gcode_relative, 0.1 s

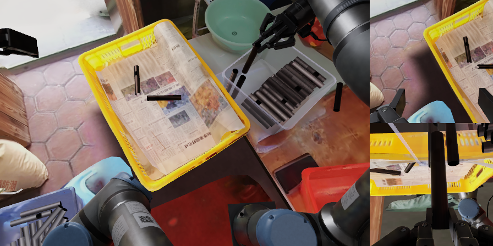R 541 -277 238, -37 77 -52, -90 -44 0, 21. L 367 309 425, 48 2 -87, 0 -100 -2, 88. Camera 69 4 760, 38 -5 -92, -6 -100 3

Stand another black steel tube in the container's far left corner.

T1 G91 G1 X-0.7 Y1.9 Z-16.0 A-0.1 B-0.1 C0.8 S0.1
